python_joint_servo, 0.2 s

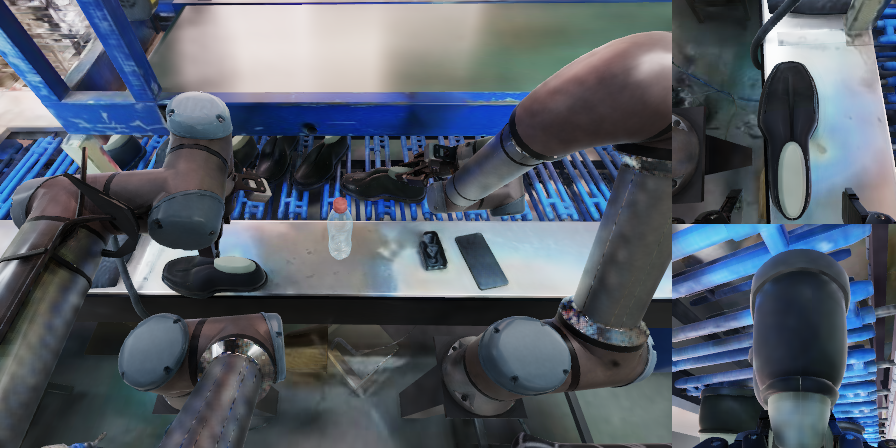R joints -84 -119 -129 10 136 -48, 528 -180 91, 29 76 -58, -94 35 0, 38. L joints -85 -49 -136 -84 103 100, 224 245 220, 1 22 -98, 100 -7 -1, 74. Camera -117 -3 774, 56 1 -83, 1 -100 -1
right.servo_j([-1.461, -2.084, -2.244, 0.174, 2.379, -0.844])
right.gripper.move(0.038)
left.servo_j([-1.476, -0.848, -2.370, -1.460, 1.795, 1.753])
left.gripper.move(0.074)

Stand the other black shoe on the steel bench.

right.servo_j([-1.431, -2.074, -2.347, 0.398, 2.311, -0.673])
right.gripper.move(0.000)
left.servo_j([-1.448, -0.823, -2.324, -1.514, 1.807, 1.789])
